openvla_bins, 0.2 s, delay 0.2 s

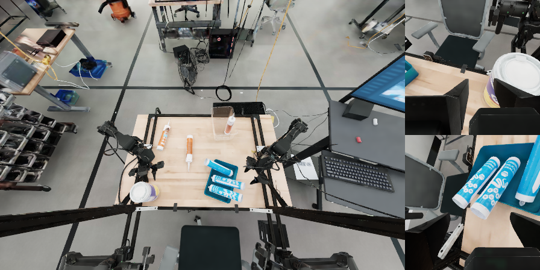R 273 249 793, -48 75 46, -11 -57 81, 79. L -287 251 748, 21 95 25, -96 24 -11, 32. Camera 1031, -1 -42 -91

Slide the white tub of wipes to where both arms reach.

128 128 128 128 128 128 255 115 133 127 125 135 143 103
